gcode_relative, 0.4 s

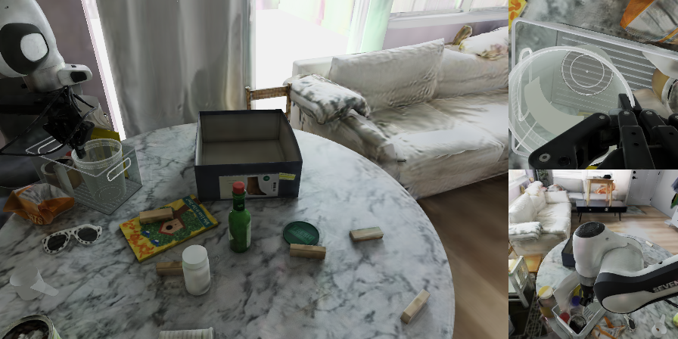R 571 240 124, 3 -11 -99, -36 93 -11, 4. Camera 243 -503 576, 68 45 -58, 57 -82 2

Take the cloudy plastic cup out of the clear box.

G91 G1 X0.8 Y-0.2 Z69.2 A0.0 B0.0 C0.0 S0.1
